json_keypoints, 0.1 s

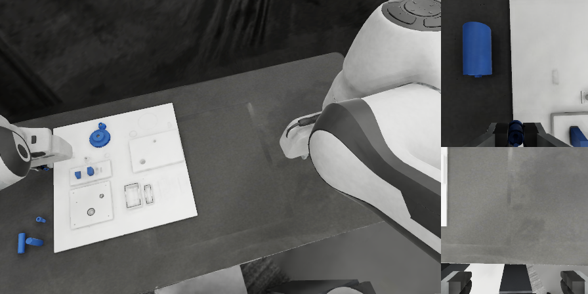R 325 -249 316, -4 -1 -100, -1 -100 1, 77. L 591 394 64, 3 -1 -100, -7 -100 1, 12. Camera 167 8 790, 41 -12 -90, -30 -95 -1
{"right": {"points": [329.7, -247.8, 435.9, 325.5, -200.3, 315.5, 324.9, -297.7, 316.5]}, "left": {"points": [588.4, 395.5, 183.7, 590.3, 378.1, 63.9, 592.6, 409.9, 63.6]}}

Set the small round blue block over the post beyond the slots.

{"right": {"points": [329.7, -247.8, 435.9, 325.5, -200.2, 315.5, 324.9, -297.8, 316.5]}, "left": {"points": [591.8, 347.8, 189.8, 590.9, 333.7, 69.9, 592.2, 361.0, 69.8]}}
